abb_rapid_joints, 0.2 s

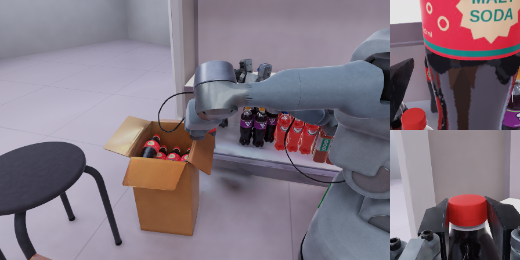R joints -41 85 -22 110 16 -27 73, 561 -41 469, 96 -27 8, -27 -96 0, 28. L joints 157 50 -84 -81 -90 -37 29, 562 -45 334, 29 -96 -5, -96 -29 0, 86. Camera 7 821 769, 55 -66 -51, -77 -64 0
T_ROB_R: MoveAbsJ [-40.9,85.1,-22.4,110.4,15.6,-26.9,72.5], vmax, fine, tool0;
T_ROB_R: g_MoveTo 28.2;
T_ROB_L: MoveAbsJ [157.2,50.4,-84.3,-80.6,-89.7,-36.8,29.0], vmax, fine, tool0;
T_ROB_L: g_MoveTo 85.9;

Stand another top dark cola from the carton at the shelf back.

T_ROB_R: MoveAbsJ [-40.9,85.1,-22.4,110.5,15.5,-26.7,72.6], vmax, fine, tool0;
T_ROB_R: g_MoveTo 0.3;
T_ROB_L: MoveAbsJ [156.9,49.0,-83.8,-81.3,-89.4,-36.6,29.9], vmax, fine, tool0;
T_ROB_L: g_MoveTo 86.7;
